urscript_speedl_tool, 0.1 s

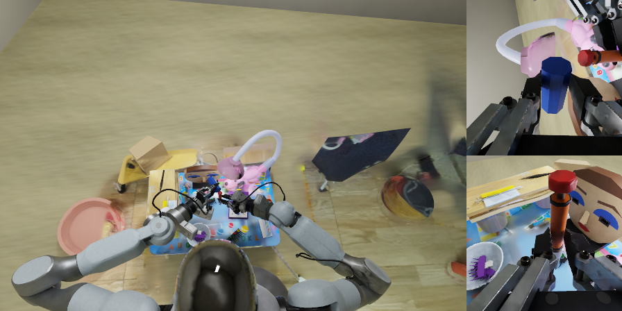R -77 1117 387, -84 40 37, 42 3 91, 14. L -84 1025 401, 57 42 70, -27 91 -33, 28. Camera 1288, -1 88 47, 100 1 0

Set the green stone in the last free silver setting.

speedl(in_tool([-0.034, 0.033, -0.175, 0.00, 0.08, 0.08]), a=5) # right
rq_move(255) # right
speedl(in_tool([0.000, 0.000, 0.000, 0.00, 0.00, 0.00]), a=5) # left
rq_move(255) # left
